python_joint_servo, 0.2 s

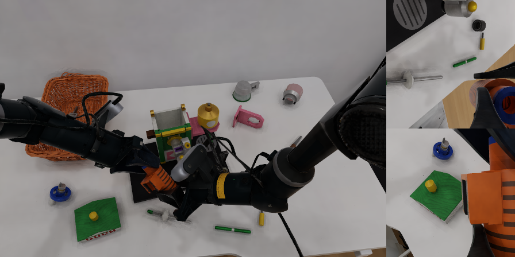R joints 40 120 -36 -29 -49 19, 263 19 154, 33 77 -54, 82 -52 -24, 38. L joints -14 112 -58 -67 51 46, 300 58 197, -5 -73 -69, -20 -67 72, 37. Camera 8 -5 695, 60 -7 -80, -11 -99 0
right.servo_j([0.690, 2.087, -0.636, -0.506, -0.848, 0.329])
right.gripper.move(0.038)
left.servo_j([-0.252, 1.962, -1.007, -1.174, 0.884, 0.810])
left.gripper.move(0.037)

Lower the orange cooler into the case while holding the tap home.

right.servo_j([0.687, 2.087, -0.637, -0.511, -0.846, 0.334])
right.gripper.move(0.000)
left.servo_j([-0.250, 1.966, -1.015, -1.167, 0.890, 0.798])
left.gripper.move(0.000)
